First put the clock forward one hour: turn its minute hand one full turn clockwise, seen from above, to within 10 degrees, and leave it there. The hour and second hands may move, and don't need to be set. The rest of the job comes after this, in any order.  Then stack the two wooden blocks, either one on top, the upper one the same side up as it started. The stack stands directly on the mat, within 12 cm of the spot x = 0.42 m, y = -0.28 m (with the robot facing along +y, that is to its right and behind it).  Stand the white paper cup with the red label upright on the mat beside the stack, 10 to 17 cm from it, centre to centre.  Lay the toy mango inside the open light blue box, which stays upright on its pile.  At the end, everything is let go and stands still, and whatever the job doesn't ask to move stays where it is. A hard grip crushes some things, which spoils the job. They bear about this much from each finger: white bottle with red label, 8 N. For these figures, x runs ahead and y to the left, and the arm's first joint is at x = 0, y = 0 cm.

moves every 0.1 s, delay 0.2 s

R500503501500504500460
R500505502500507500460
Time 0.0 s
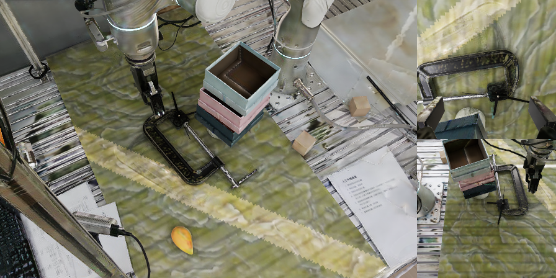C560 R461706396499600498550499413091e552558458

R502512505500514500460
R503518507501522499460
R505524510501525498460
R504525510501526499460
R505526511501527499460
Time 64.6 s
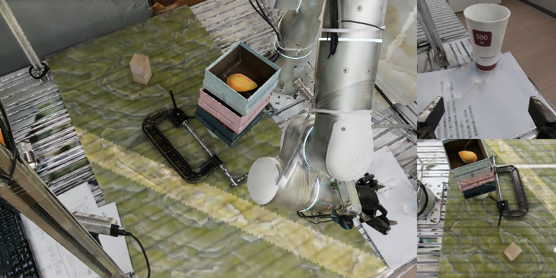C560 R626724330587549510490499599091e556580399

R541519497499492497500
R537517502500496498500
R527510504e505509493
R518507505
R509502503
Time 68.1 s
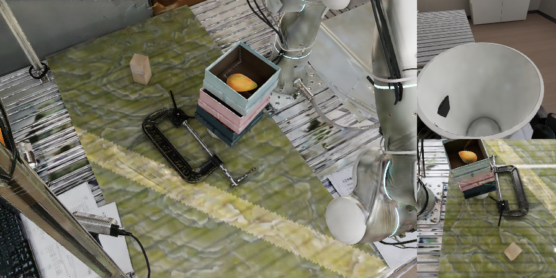C560 R668728334587542524473500596082e569591386

R499476499
R499473499
R499471499
R499477500
R500484500
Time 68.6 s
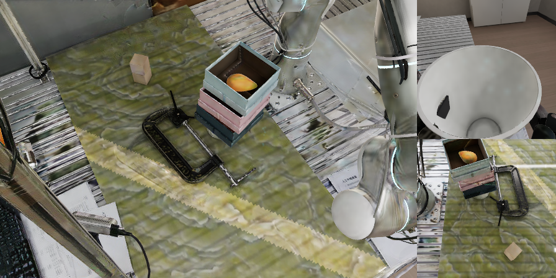C560 R668716334587542525473499596082e568584392

R499493501
R499497500
hold
hold
R496498502
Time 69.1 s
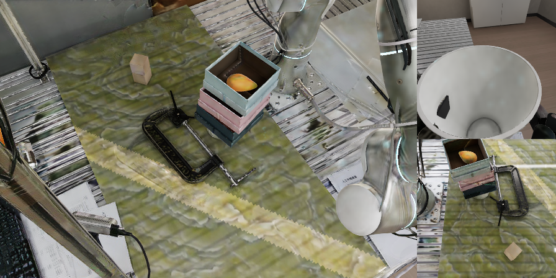C560 R668710334587542524473500596082e567581395

R493496504500502500500
R485491508500505500500
R479487513500507500500
R468481520500509501500
R462477525500511501500
R455473528500513500500
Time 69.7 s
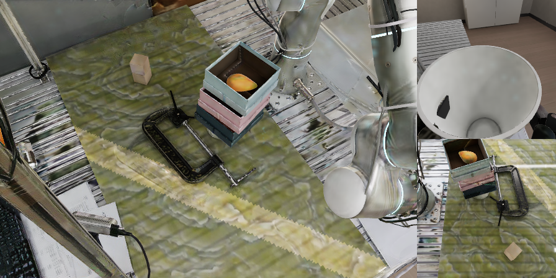C560 R663707336589542519479500598082e565577401

R452472530500514500500
R448472530500514501500
R448472528500514501500
R447471525500515500500
R447472523500515500500
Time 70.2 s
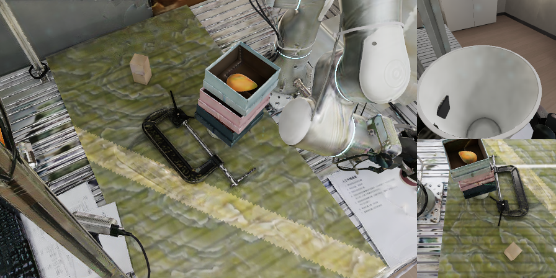C560 R640692349591542498502500600082e559561434

R445472521500516501500
R445471520500515501500
R445470519499515501500
R445470516498516501500
R445470517498516501500
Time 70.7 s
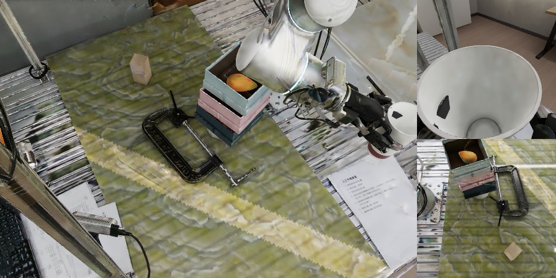C560 R615677359588542477526499596082e565557469

R445470517499515500500
R444469515498515500500e543516539
R443468514498516500500e545517531
R443469514499516501500
R444468514498516501500
